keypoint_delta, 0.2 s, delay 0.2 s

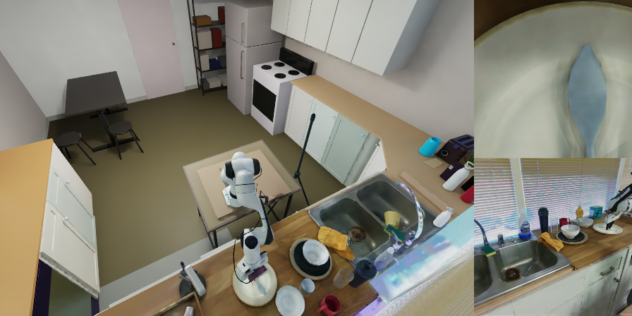R 98 1409 457, 7 98 -20, -82 -5 -56, 41. Camera 1436, 0 69 72, 100 0 0

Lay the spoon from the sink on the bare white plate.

R497436521504501502496500497
